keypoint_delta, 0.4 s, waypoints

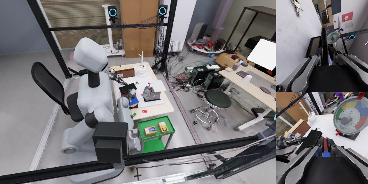R -31 936 931, 30 47 83, 74 44 -51, 13. L -118 986 1096, 88 25 -41, 16 -95 -26, 18. Camera 1070, 1 71 71, 100 -1 0

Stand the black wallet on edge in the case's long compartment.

R500500500497498503503502498 L522425457481592536480549541
